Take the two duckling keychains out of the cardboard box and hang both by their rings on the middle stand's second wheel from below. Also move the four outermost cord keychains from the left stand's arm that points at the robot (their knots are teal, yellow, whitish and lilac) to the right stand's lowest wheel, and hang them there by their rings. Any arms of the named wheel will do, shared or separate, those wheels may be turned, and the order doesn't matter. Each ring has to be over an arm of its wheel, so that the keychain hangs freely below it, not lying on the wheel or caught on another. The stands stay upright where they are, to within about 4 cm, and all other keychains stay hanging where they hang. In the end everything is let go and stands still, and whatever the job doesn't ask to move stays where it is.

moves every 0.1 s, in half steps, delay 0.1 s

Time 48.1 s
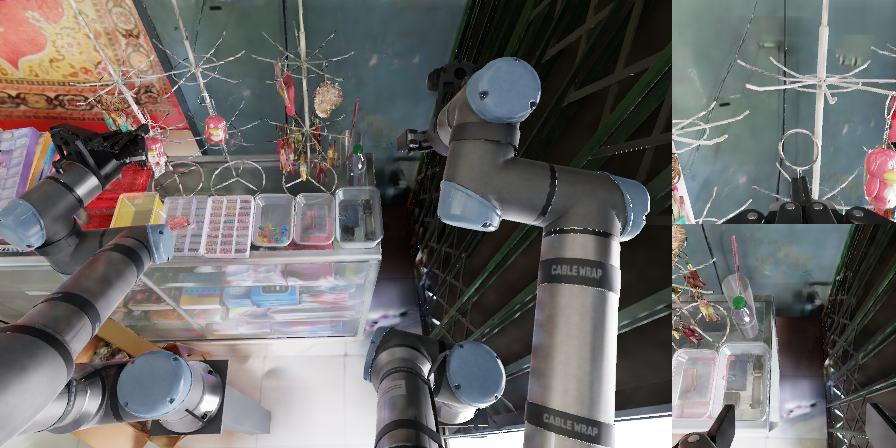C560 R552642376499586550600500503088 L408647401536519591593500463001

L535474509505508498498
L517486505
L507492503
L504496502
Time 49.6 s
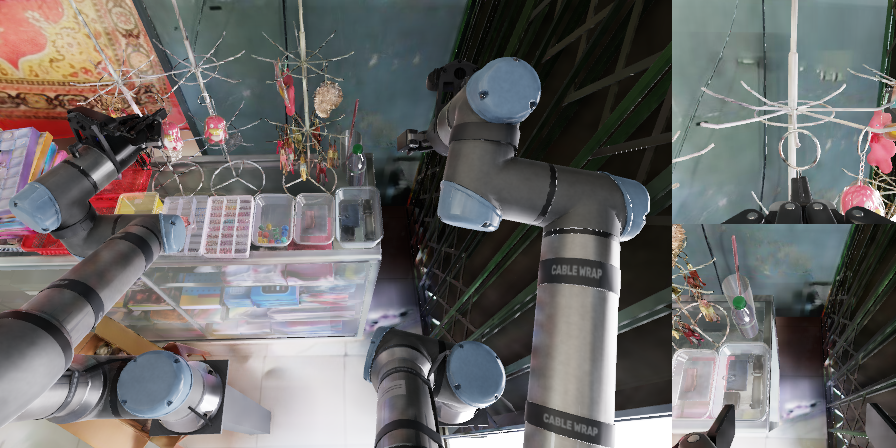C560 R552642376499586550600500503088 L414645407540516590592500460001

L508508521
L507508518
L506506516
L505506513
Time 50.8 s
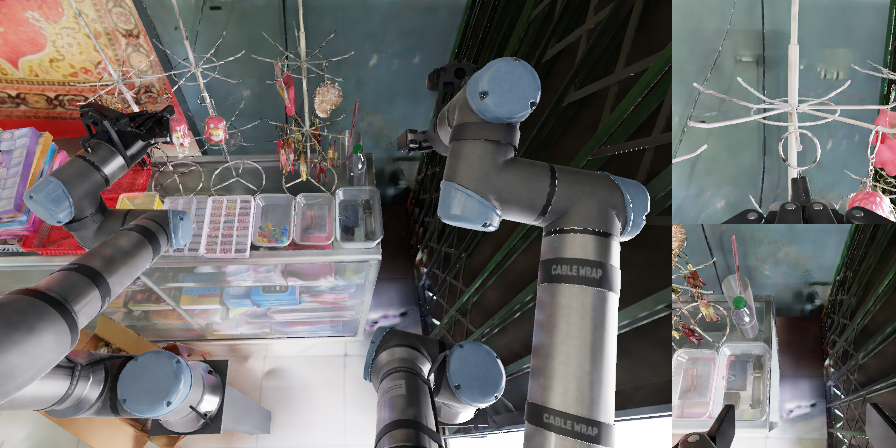C560 R552642376499586550600500503088 L416647411540516590592500460001

L503504508
L503504508
L503504508
L503504508
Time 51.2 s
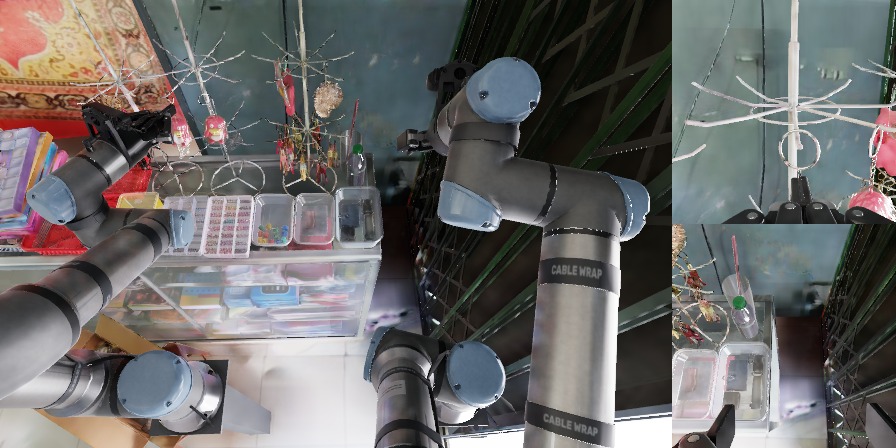C560 R552642376499586550600500503088 L417647412540516590592500460001

L503504508
L503504508
L501504507501500498526
L500504504501500498526
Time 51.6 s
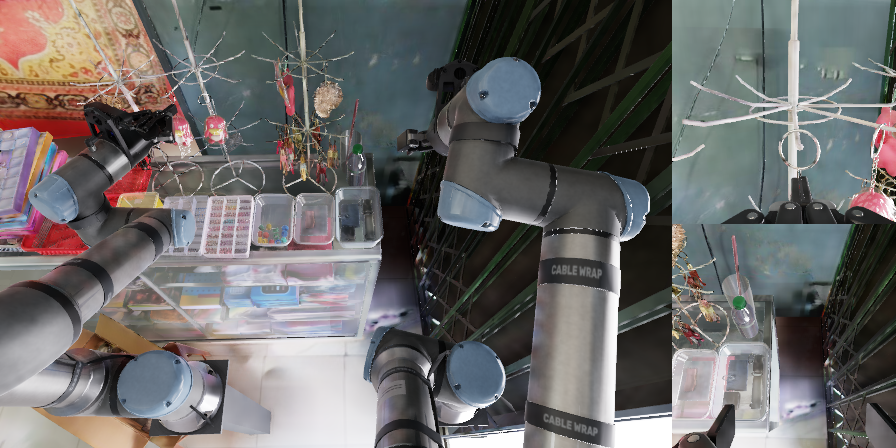C560 R552642376499586550600500503088 L417648413540516590592500460001

L501502503501500498526
L501502503500500500526
L499502502500500500515
hold
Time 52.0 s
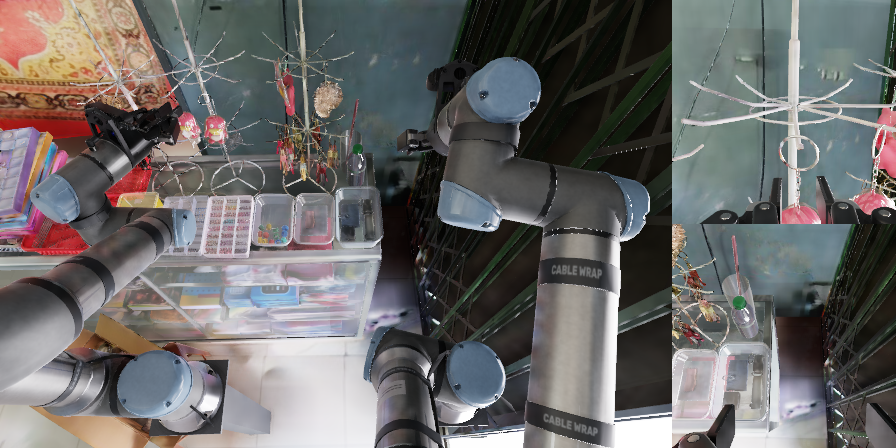C560 R552642376499586550600500503088 L417648413540516590592500460027

hold
hold
hold
hold
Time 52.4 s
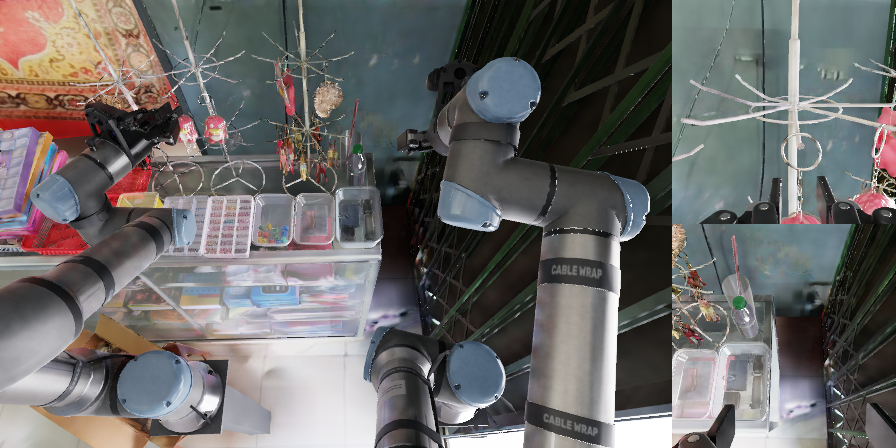C560 R552642376499586550600500503088 L417648413540516590592500460027

hold
hold
hold
hold
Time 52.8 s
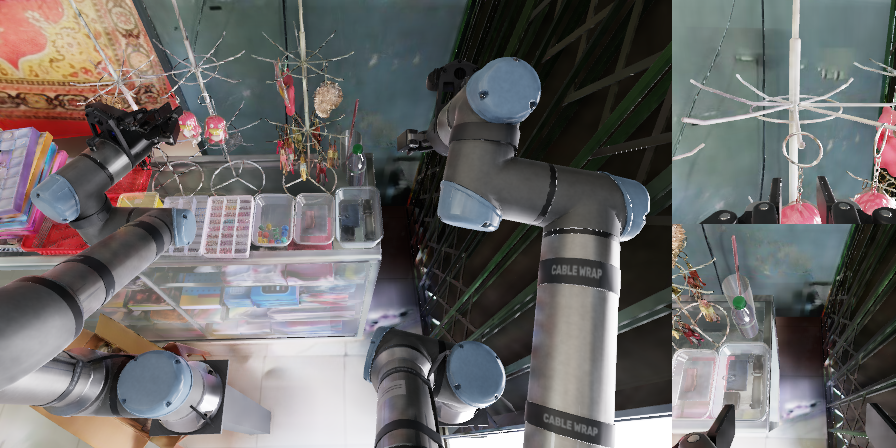C560 R552642376499586550600500503088 L417648413540516590592500460027

hold
hold
hold
hold
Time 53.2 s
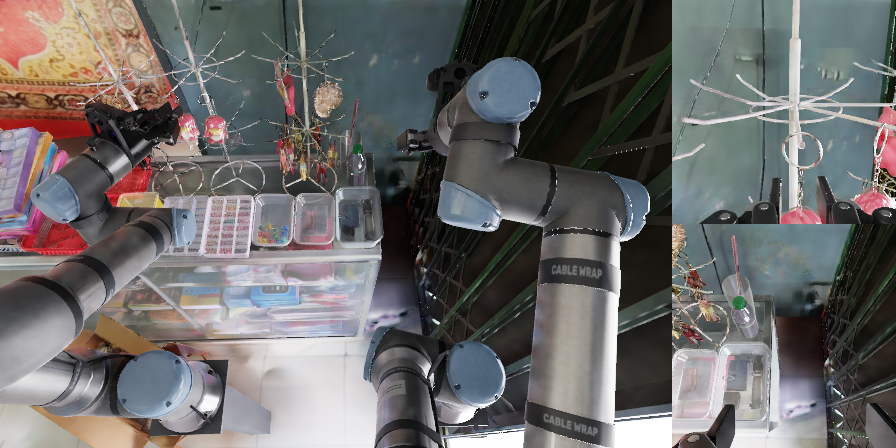C560 R552642376499586550600500503088 L417648413540516590592500460027

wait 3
L500498496500496500500
L495498487500490500500
L485498470498480499500
L472502453498468499500
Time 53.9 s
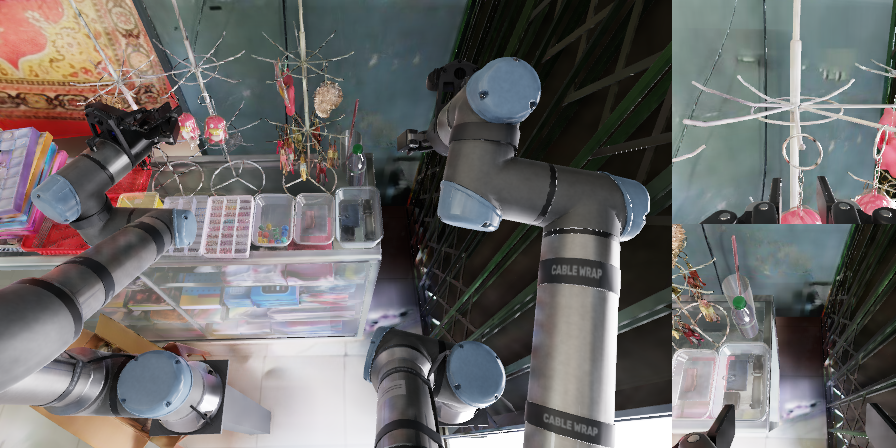C560 R552642376499586550600500503088 L417648413537516591593500462027

L458506436498460499500
L443510424498454499500
L435514418500454500500
L434516420500456500500
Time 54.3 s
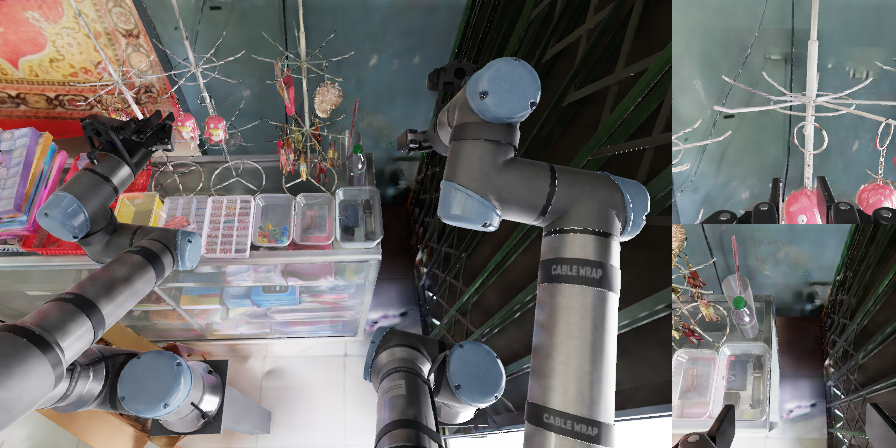C560 R552642376499586550600500503088 L412648405522516596598500478027

L443516434500466500500
L459512454500476500500
L475510472500486500500
L487506486500494500500
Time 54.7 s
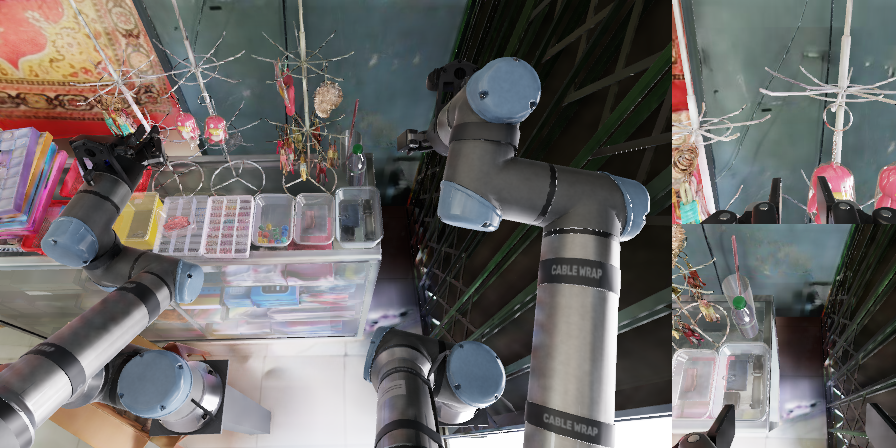C560 R552642376499586550600500503088 L405649398508516598600500492027

L494504493
L497504497
L499502497
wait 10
L493500506502498501500
L478504521504492500500
L457508540509486499500
